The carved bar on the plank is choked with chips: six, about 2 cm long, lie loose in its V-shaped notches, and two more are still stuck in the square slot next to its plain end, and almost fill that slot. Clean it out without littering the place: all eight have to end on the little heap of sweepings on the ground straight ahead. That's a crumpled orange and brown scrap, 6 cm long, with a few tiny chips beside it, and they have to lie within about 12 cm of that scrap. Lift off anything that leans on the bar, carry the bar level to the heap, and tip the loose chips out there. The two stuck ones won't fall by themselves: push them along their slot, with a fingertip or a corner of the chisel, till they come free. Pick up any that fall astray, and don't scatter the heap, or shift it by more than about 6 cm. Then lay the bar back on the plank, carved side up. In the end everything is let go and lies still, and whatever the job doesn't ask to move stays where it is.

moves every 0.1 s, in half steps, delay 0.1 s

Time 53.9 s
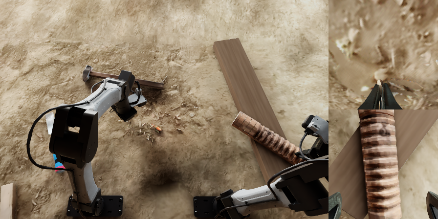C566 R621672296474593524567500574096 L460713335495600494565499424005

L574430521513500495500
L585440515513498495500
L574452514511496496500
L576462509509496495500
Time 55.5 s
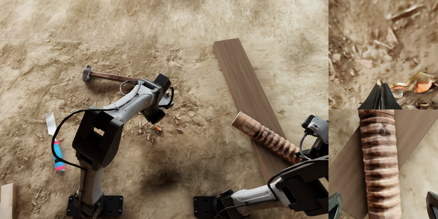C566 R621672296474594524567500574096 L488710332496600498565501424005

L516508502
L513506501
L511502500
L511500500
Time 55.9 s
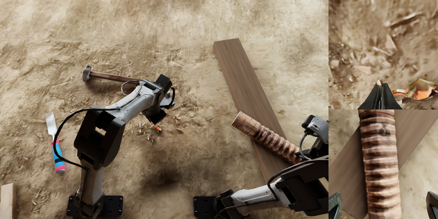C566 R621672296474594524567500574096 L489712333496600498565501424005

L511500500
L511500500
L509500501
L508496503
L507494506
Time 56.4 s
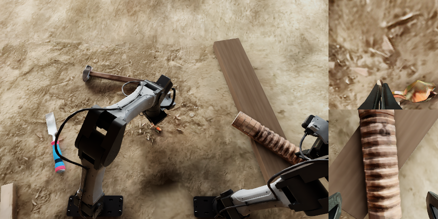C566 R621672296474594524567500574096 L490712332496600498564501424005

L505494507
L505494507
L502494506
L501496504
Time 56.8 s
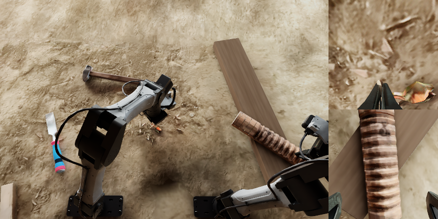C566 R621672296474594524567500574096 L491712333497600498564500424005

hold
hold
hold
hold
L499500498498500501514
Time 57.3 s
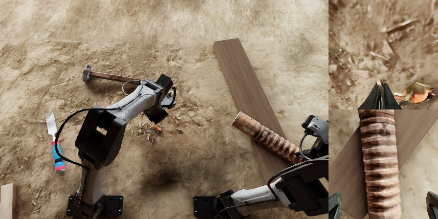C566 R621672296474594524567500574096 L491712333497600498564500424005

L499500498498500501514
L500500500500500500508
hold
hold
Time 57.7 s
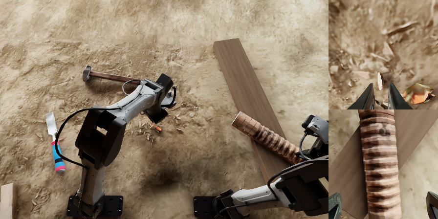C566 R621672296474594524567500574096 L491712334498600499564500424018

L499502496
L497472497
L497444497
L492422497507496491510
L490408502517494478510
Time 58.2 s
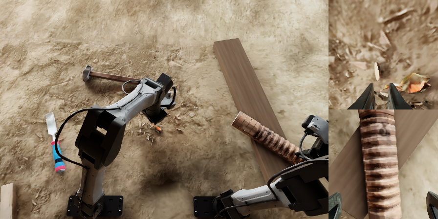C566 R621672296474594524567500574096 L490709332496600495564499424021

L475400484524492467519
L458404473527488460514
L447416467526486456521
L448426460522488457515
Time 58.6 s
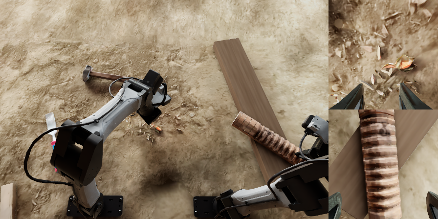C566 R621672296474594524567500574096 L487695330512599508568498427045

L451430457522490457521
L456430457521494455514
L458430456523494455521
L460430457525494454515
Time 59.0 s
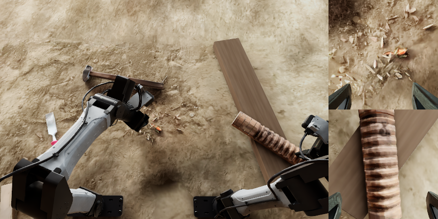C566 R621672296474594524567500574096 L478683324532592523574491433073

L461432455525496454521
L461432455526496456515
L479456467518502469507
L497478480512506480500
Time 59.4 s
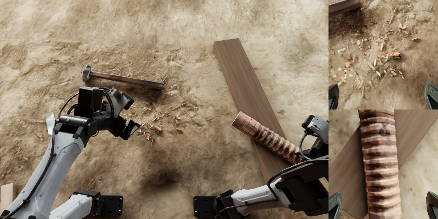C566 R621672296474594524567500574096 L470672319549579537576483437097

L506498487505508490500
L502506489502506495500
L499504492
L496506495
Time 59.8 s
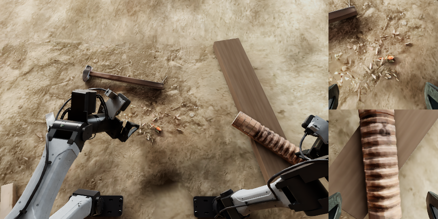C566 R621672296474594524567500574096 L470670318555575538573479435098

L497502497
hold
hold
hold
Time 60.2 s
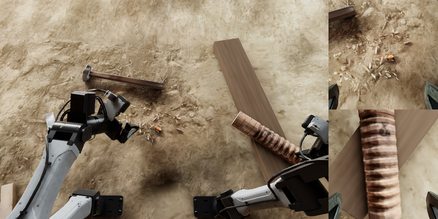C566 R621672296474594524567500574096 L470671317555574538572480434098

hold
hold
hold
hold
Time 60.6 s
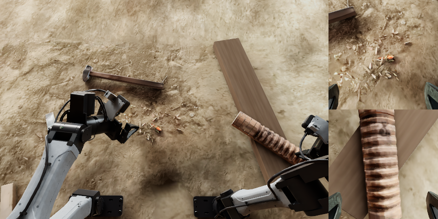C566 R621672296474594524567500574096 L470670317556574538572480434098

hold
hold
hold
hold
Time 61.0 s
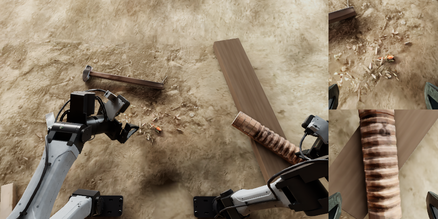C566 R621672296474594524567500574096 L470670317556574538572480434098

hold
hold
hold
hold
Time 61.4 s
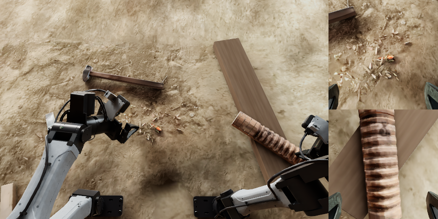C566 R621672296474594524567500574096 L470670317556574538572480434098

done
